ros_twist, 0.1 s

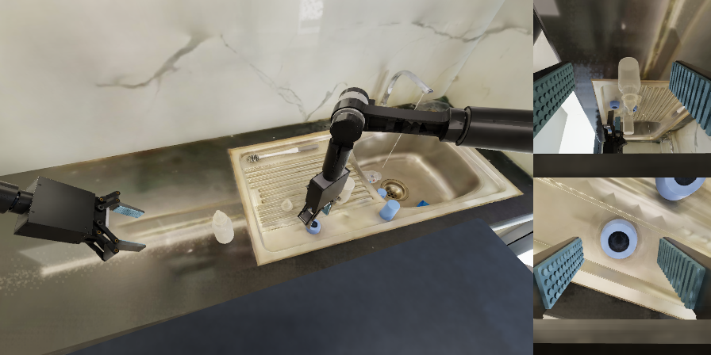R 405 -263 46, 1 0 -100, 35 -94 0, 64. L 432 179 185, 1 -54 -84, 100 1 0, 77. Base. Head -17 53. Camera 107 -16 709, 58 -18 -79, -30 -95 0

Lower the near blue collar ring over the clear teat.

right_twist: {linear: {x: 0.002, y: 0.005, z: -0.043}, angular: {x: 0.00, y: 0.00, z: 0.00}}
right_gripper: {position: 0.066}
left_twist: {linear: {x: 0.000, y: 0.000, z: 0.000}, angular: {x: 0.00, y: 0.00, z: 0.00}}
left_gripper: {position: 0.078}
cmd_vel: {linear: {x: 0.000, y: 0.000}, angular: {z: 0.00}}
head: {pan: 0.00, tilt: 0.00}
